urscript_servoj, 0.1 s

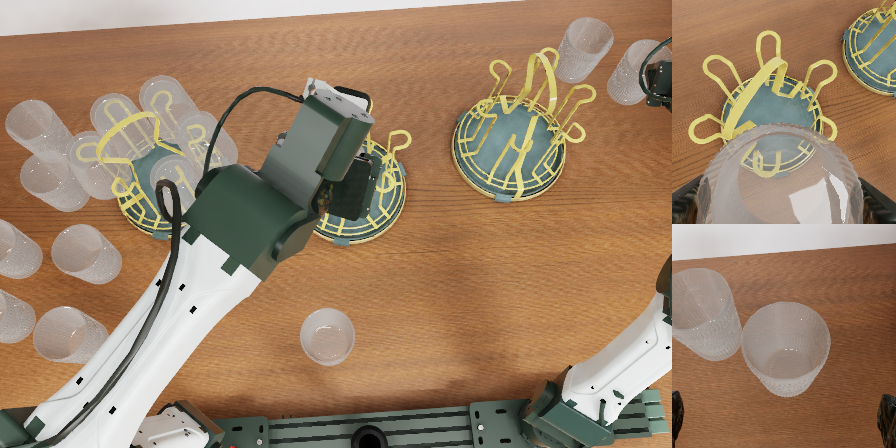R joints -36 118 89 -14 -24 -19, 491 -513 164, 79 -6 -61, -9 -100 -2, 92. L joints -41 85 90 -58 -11 -15, 308 24 301, 58 -25 -77, -37 -93 2, 68. Camera 15 32 903, 34 0 -94, -6 -100 -2
servoj([-0.6210, 2.0613, 1.5570, -0.2418, -0.4273, -0.3274]) # right
rq_move(3) # right
servoj([-0.7143, 1.4774, 1.5687, -1.0039, -0.1873, -0.2693]) # left
rq_move(69) # left

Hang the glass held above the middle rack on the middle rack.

servoj([-0.6085, 2.1060, 1.5363, -0.2138, -0.3948, -0.3426]) # right
rq_move(0) # right
servoj([-0.7225, 1.4862, 1.5183, -0.9776, -0.2254, -0.2415]) # left
rq_move(181) # left
